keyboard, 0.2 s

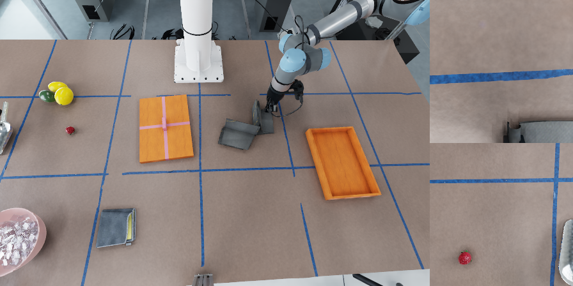R -736 606 371, 12 99 6, -99 12 -3, 88. L 292 801 556, 0 100 0, -1 0 -100, 12. Camera 825, 4 91 42, 100 -4 0

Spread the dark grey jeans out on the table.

L> d5 w11 e3 x12
